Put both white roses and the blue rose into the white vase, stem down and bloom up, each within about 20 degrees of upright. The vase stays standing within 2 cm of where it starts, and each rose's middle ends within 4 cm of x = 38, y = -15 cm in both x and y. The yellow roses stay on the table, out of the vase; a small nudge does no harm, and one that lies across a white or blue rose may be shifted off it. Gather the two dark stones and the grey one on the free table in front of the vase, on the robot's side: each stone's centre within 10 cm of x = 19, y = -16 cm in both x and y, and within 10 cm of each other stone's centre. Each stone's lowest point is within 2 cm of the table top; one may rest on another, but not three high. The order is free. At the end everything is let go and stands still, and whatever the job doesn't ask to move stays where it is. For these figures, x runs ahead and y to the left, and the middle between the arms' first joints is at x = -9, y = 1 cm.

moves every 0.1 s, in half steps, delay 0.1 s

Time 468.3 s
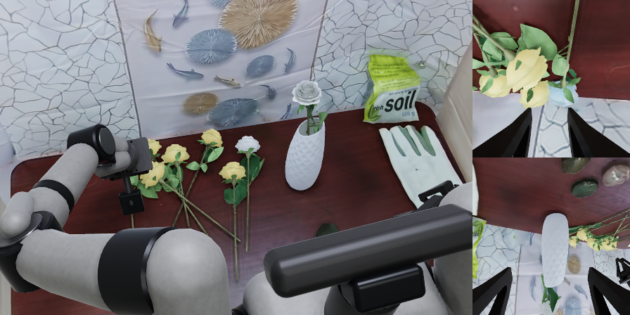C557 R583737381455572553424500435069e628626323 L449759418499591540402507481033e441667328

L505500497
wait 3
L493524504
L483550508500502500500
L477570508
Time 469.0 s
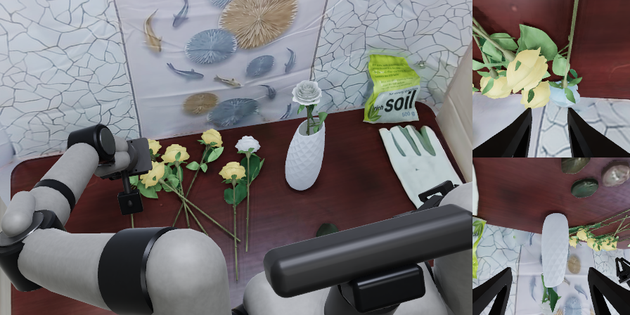C557 R583737381455572553424500435069e628626323 L448761419499591541402507483033e442668330

L482580504497502497500
L490564508
L502550517
L507548521
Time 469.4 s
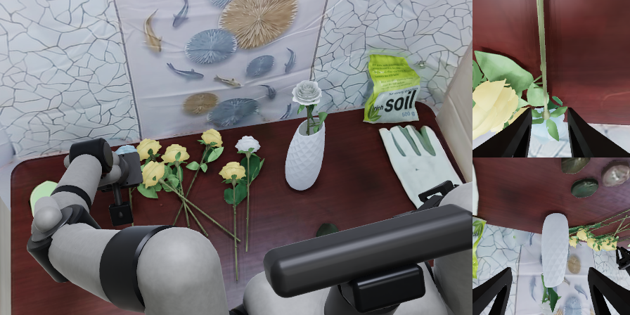C557 R583737381455572553424500435069e628626323 L443774419500592538401506484033e450676336

L513540522
L519534513
L519520507501500498492
L512512501501500498492
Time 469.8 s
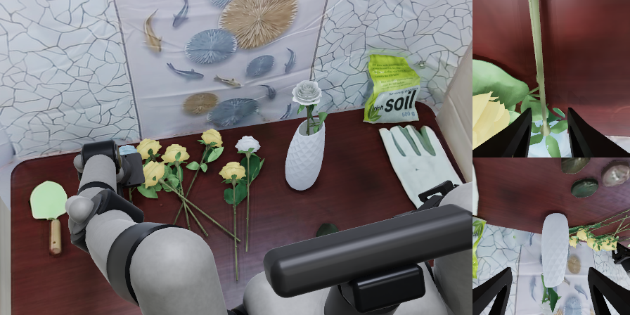C557 R583737381455572553424500435069e628626323 L443780423500592540401507485031e460680343

L502506499501500498485
L499506498500500500486
L500502500500500500488
L496500501500500500492
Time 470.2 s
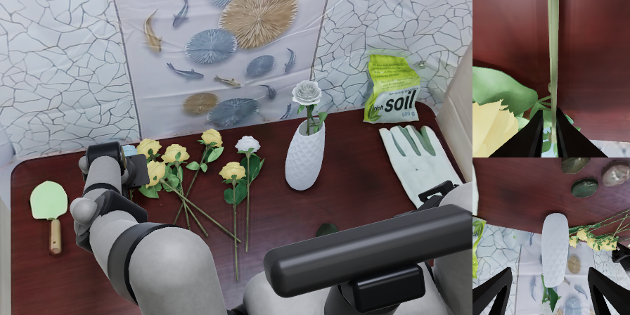C557 R583737381455572553424500435069e628626323 L445781423501592539401508485009e461681344

L498500501500500500494
hold
hold
hold
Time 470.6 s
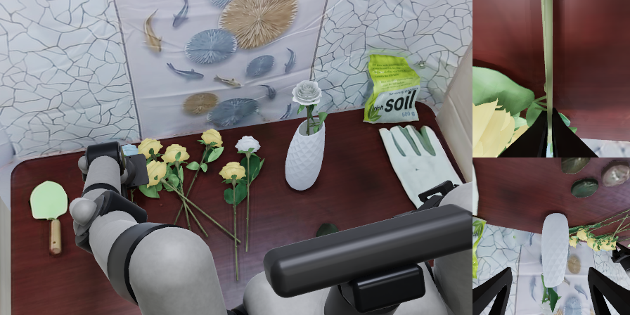C557 R583737381455572553424500435069e628626323 L445781423501592540401508485004e460681343

L480498490
L460496479
L439494467
L429492462
L454492479
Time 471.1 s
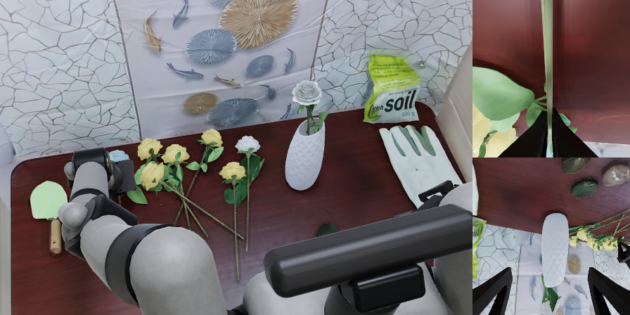C557 R583737381455572553424500435069e628626323 L437781418501592539401508485004e457680341

L472462488512500501497
L483432495524500502497
L476400496533498507497e397432400
L447386490536492512497
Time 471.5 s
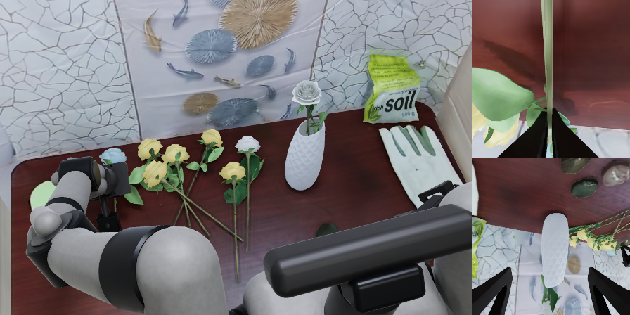C557 R583737381455572553424500435069e628626323 L437773417504587549401511488004e447675332

L461430491520494510497
L484480491
L504502501
L506506500
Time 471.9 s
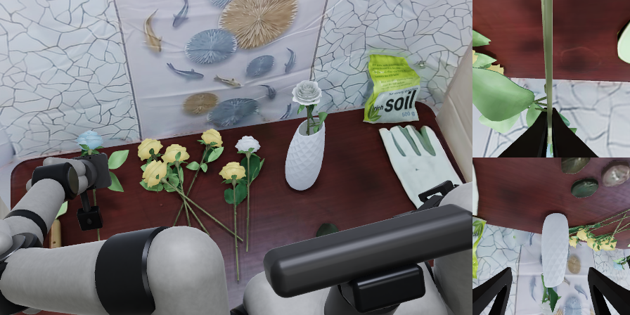C557 R583737381455572553424500435069e628626323 L429760416497580560401506486004e437667321

L506504500
L504504499
L504504499
hold
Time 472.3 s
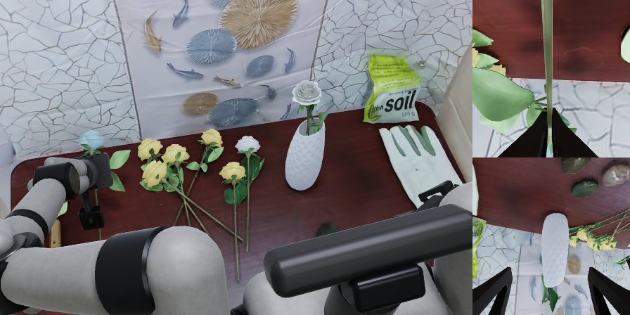C557 R583737381455572553424500435069e628626323 L430760417497580560401507486004e437667321

hold
hold
hold
hold
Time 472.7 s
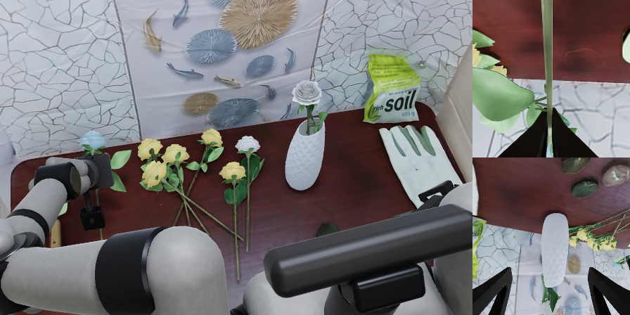C557 R583737381455572553424500435069e628626323 L430761417497580560401507486004e437667321

hold
L526480503509504498497
L552458506517506498497
L582432512523510498497
L579422513527510501497
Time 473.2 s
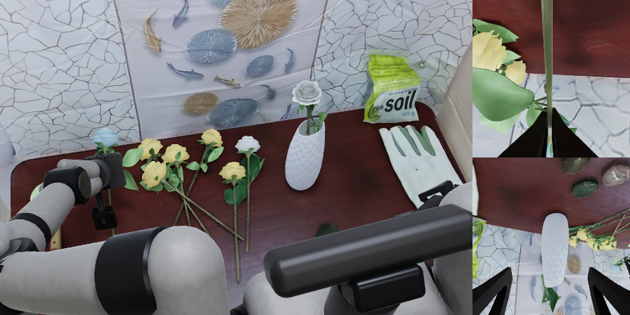C557 R583737381455572553424500435069e628626323 L439757417501576564401509490004e435665319

L578410517531510502497
L583412516531510500497
L586418513529510502497
L586418513529510502497
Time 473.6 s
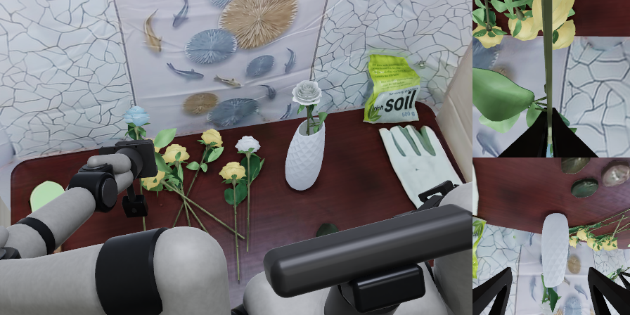C557 R583737381455572553424500435069e628626323 L457742420506563578401511499004e433661314

L588416513531510500497
L589414516531510500497
L590418512529510502497
L594414513531512500497
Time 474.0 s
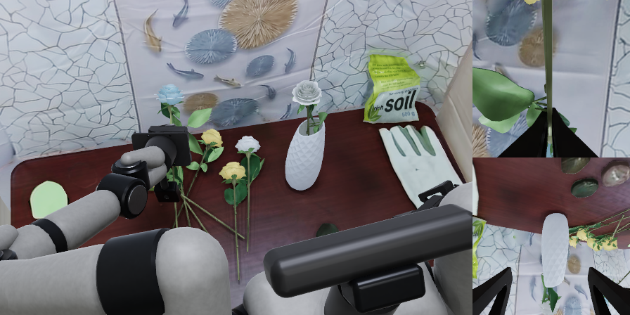C557 R583737381455572553424500435069e628626323 L475727422511547588401511507004e433659313

L598412514532512498497
L602414515532512498497
L602414513531512500497
L602414513531514500497
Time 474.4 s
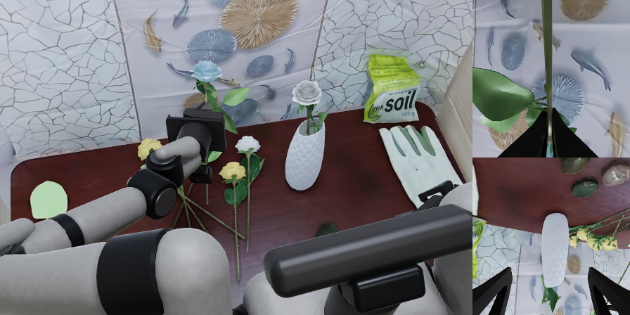C557 R583737381455572553424500435069e628626323 L493712424517529594402508515004e434660316

L603412511532514498497
L603412511530512498497e529492547
L605414510530512498497e535486555
L604408514533514501497
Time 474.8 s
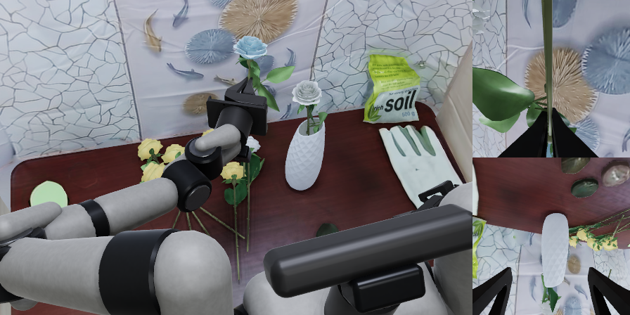C557 R583737381455572553424500435069e628626323 L513698426525510596403506525004e439662323

L588426513531510500497
L577446506527510499497
L565458505523508498497e540486544
L547470502517506498497e535472539
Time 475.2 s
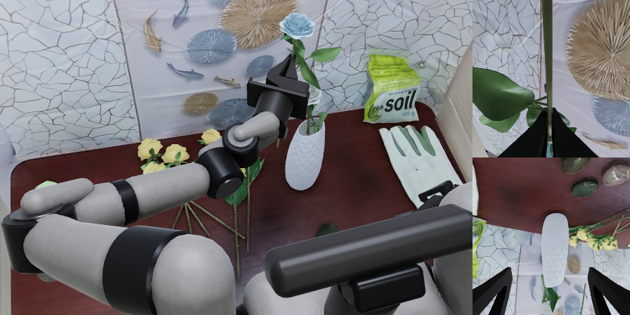C557 R583737381455572553424500435069e628626323 L530685428532492594405500532004e445662332

L546474500516506502497
L540470505517504498497
L539480500515506500497
L536486497512506501497
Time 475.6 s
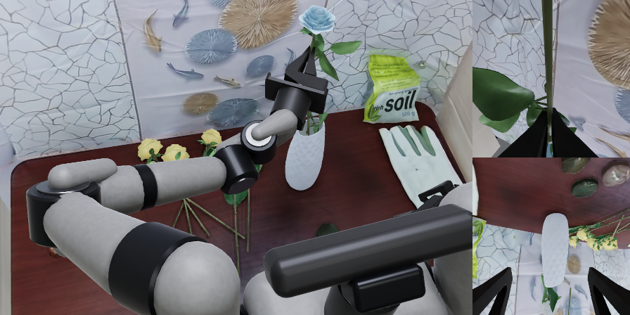C557 R583737381455572553424500435069e628626323 L538682429534484592406498535004e452659339

L527480501513504499497e531472523
L523482500510504501497
L519486499508504500497
L515488500506502500497
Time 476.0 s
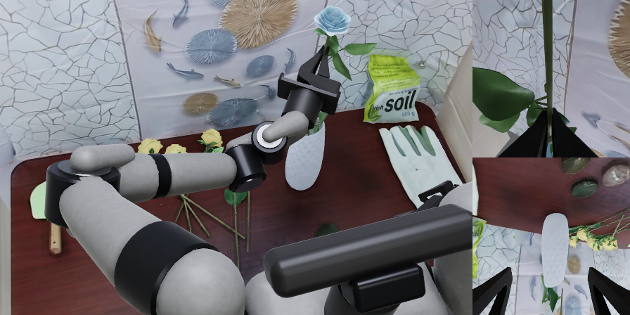C557 R583737381455572553424500435069e628626323 L543681428537478590407496537004e457655343

L513492499506502500497e525472515
L515490498506504500497e529466516
L516484502506502500497
L510480503506500500497
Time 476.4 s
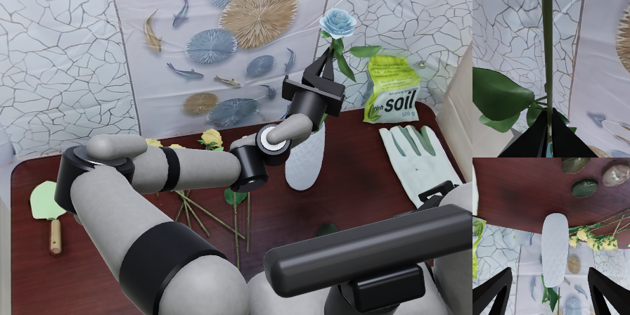C557 R583737381455572553424500435069e628626323 L545681428538476589408494538004e461653345

L506490500
L500492500e511484505
L502492501e511484505
L502492501
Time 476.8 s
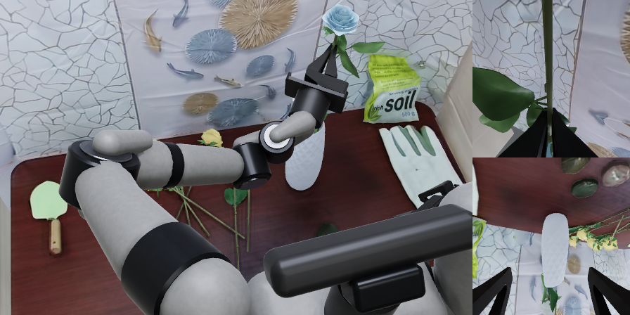C557 R583737381455572553424500435069e628626323 L545680428538475589407494537004e462651346

L501492502
L499494502
L500496500
hold
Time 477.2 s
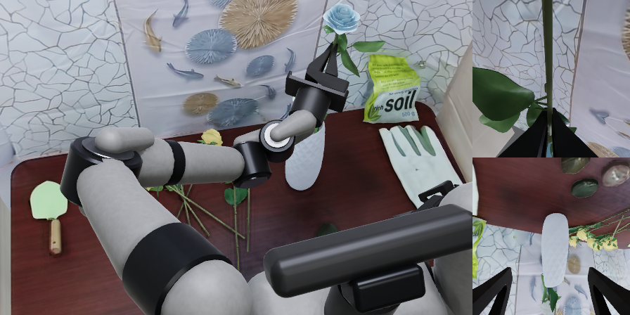C557 R583737381455572553424500435069e628626323 L546679429538474589407494537004e463651346

hold
L501514498
L501532498
L502560494498502499497
L501580490e532534513
L500570492e536520514
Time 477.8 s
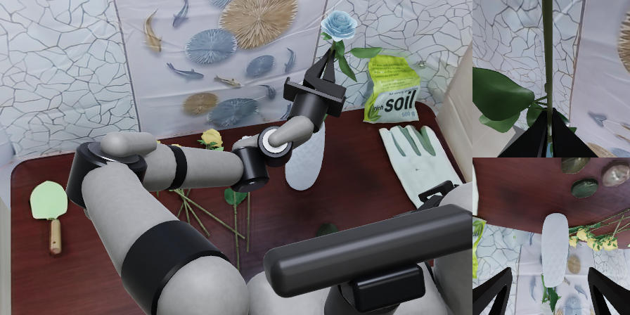C557 R583737381455572553424500435069e628626323 L545686429538473589408494538004e465654347

L504562493
L503556497
L500572492
L499582487e540544507
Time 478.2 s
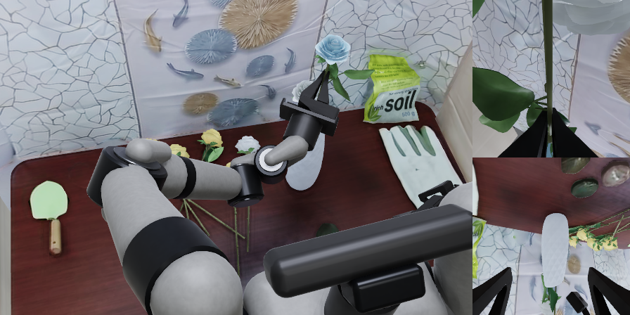C557 R583737381455572553424500435069e628626323 L544699428538474589408493538004e470661349

L503574490e544546506
L504570493
L502572492
L501578488
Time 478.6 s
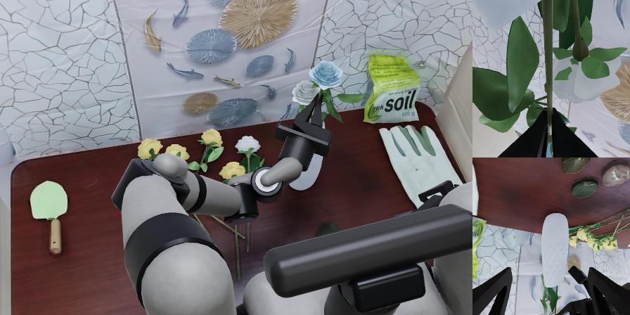C557 R583737381455572553424500435069e628626323 L543713427538474589407493537004e476669349

L506556487
L509540488
L510536492e533530494
L505526495501502498517e528520497
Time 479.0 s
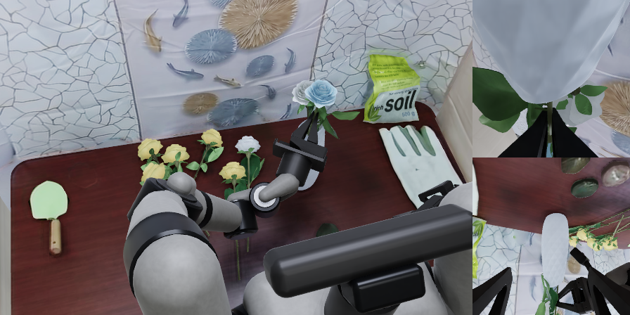C557 R583737381455572553424500435069e628626323 L542723426538474589407494537004e480678348

L508514494499502498517
L509498496501502498515
L505500497
hold
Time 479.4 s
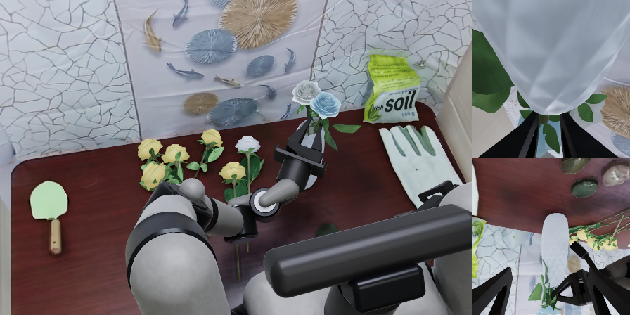C557 R583737381455572553424500435069e628626323 L543726425539474589408494538019e483680347

hold
hold
L492498477500510500500
L482498452500522500500
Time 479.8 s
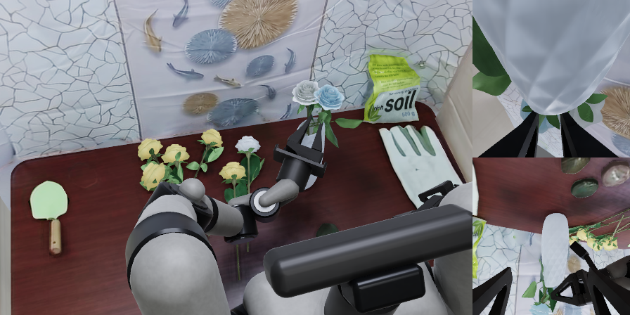C557 R583737381455572553424500435069e628626323 L543726424539474588408495539020e482680347

L458496447499530502513
L438500460499528504513
L442496478499520502508
L453496489499514502500e456498486
